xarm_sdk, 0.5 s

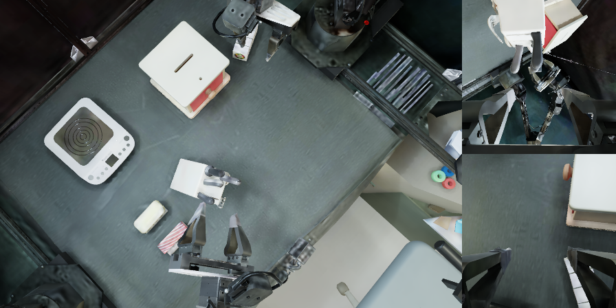R 80 -266 116, -23 41 -88, 97 16 -18, 61. L -112 48 205, 58 -77 -29, 73 33 60, 61. Camera -109 7 746, 10 -10 -99, -72 -69 0
right.set_servo_cartesian([79.9, -266.2, 115.8, -168.4, -25.8, 94.0])
right.set_gripper_position(850)
left.set_servo_cartesian([-112.3, 47.6, 205.1, 115.6, 48.7, 56.7])
left.set_gripper_position(850)

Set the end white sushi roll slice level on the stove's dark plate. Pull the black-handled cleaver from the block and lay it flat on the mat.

right.set_servo_cartesian([113.4, -276.4, 96.0, -175.9, -37.5, 108.1])
left.set_servo_cartesian([-111.0, 48.3, 211.9, 114.9, 49.5, 56.4])
